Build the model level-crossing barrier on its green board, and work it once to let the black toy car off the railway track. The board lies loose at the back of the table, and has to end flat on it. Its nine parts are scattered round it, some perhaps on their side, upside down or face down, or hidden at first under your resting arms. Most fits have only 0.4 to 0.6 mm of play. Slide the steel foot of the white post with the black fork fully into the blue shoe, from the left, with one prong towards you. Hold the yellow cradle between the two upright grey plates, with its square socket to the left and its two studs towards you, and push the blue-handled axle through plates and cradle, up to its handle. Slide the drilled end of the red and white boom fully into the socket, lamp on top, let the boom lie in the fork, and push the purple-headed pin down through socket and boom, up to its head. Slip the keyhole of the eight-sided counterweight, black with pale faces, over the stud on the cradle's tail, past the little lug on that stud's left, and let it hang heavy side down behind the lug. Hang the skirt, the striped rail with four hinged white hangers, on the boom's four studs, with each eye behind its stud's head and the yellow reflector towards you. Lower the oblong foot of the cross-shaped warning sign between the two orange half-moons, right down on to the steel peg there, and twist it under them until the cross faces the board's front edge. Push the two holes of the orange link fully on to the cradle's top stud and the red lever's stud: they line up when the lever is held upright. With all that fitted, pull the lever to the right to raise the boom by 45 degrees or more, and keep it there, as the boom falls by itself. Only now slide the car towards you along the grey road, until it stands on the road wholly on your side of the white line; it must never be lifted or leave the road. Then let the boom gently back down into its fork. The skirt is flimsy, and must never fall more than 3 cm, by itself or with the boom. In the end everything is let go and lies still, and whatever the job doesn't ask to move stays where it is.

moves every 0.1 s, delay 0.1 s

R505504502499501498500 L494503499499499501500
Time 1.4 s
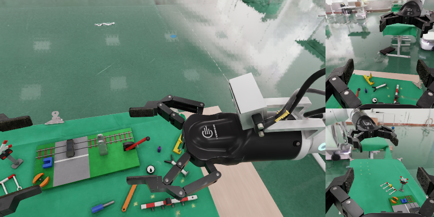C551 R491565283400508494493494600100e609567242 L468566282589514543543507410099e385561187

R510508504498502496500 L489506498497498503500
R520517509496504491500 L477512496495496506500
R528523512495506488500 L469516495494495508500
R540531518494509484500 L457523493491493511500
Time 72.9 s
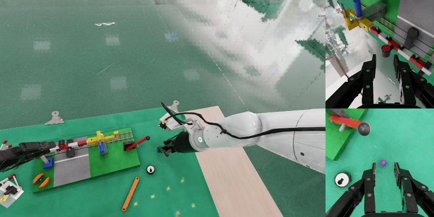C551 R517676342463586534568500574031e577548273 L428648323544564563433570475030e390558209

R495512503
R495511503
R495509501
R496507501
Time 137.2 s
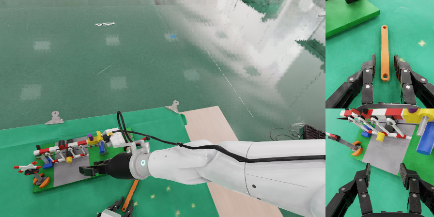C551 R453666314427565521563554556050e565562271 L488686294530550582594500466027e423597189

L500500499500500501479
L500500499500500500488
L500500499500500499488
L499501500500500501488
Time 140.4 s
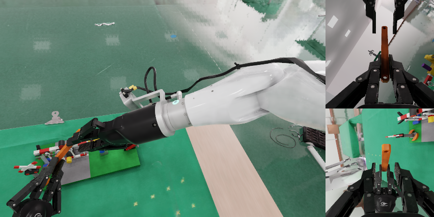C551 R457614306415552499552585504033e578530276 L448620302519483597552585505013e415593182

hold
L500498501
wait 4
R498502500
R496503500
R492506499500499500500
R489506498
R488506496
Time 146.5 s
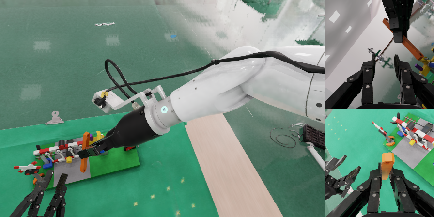C551 R460624307425566496539548578013e571528277 L450621294516481597559581506032e420596176

R523508504534467491490 L550512503495511480500
R523508504533466491490e504495499 L552513501494513481500
R523509502531465491490e505496499 L553512500493515482500
R524510504530464491490 L544511499494513486500
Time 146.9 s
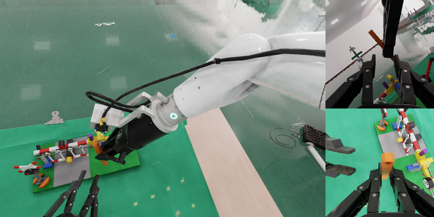C551 R470628308436577499498500600013e572524277 L468625295523482596580560492032e429600178

R523510503529464491490 L536509500495511489500
R521509502527463490490 L526505500496508492500
R521509503526462490490 L518503500497505496500
R518509502523464490490 L508502499498502498500
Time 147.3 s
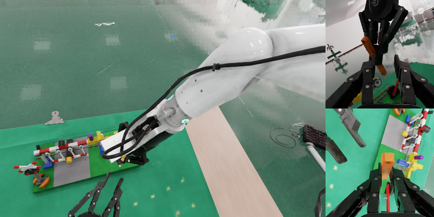C551 R480633309448585501440463571013e572522277 L484629295535484592586543474032e431600182

R517509500520468490490 L502501499
R511506499514476493490
R507504501509484495490e499503501
R503502501504493498490
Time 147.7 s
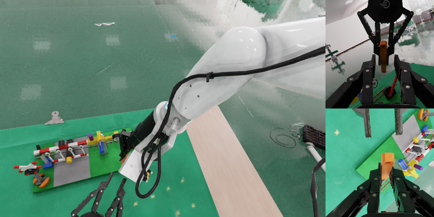C551 R486636310457590504415458531013e570520277 L485629295536485592587542473032e430600182

R500502499501497499490
R501502499
hold
hold
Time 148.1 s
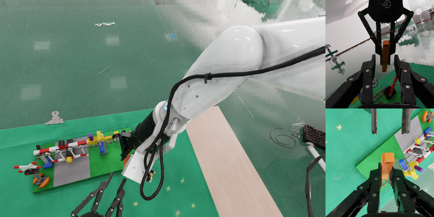C551 R487636310459591504413459526013e570521277 L485629295536485592587542473032e430600182

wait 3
L502500502
L503500505
L505498510
L506497512
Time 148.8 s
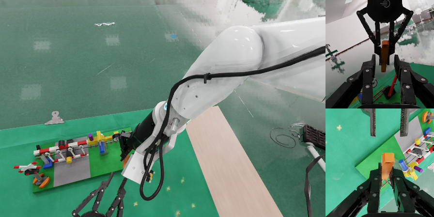C551 R486636310459591504413459526013e570521277 L486629296536485592587542473032e431600183

L506497513
L506496513
L505496513
L504497512
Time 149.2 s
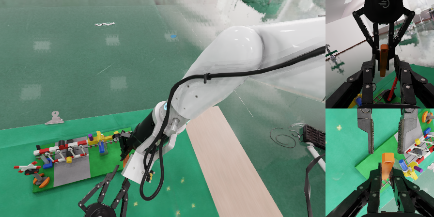C551 R486636310459591504413459526013e570521277 L488629300537485592586542472032e432600185

L503497509
L502498507
L501499505
L501498503
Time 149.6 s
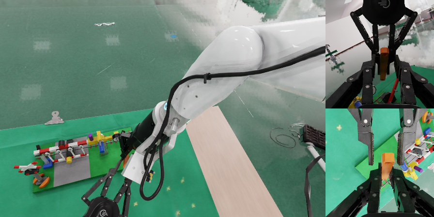C551 R486636310459591504413459526013e570521277 L489628303536485592586542472032e433600187

hold
hold
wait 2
L500499501501500500468
L500499501501500500468
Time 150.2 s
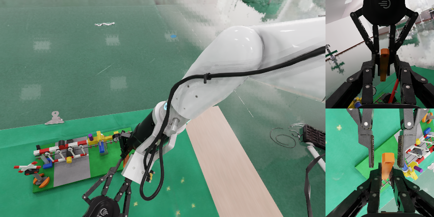C551 R486636310459591504413459526013e570521277 L489628304536485592587542473027e433600188

L500499500501500500479
L501499499500500500488
L501499499500500500488
L501499499500501499488
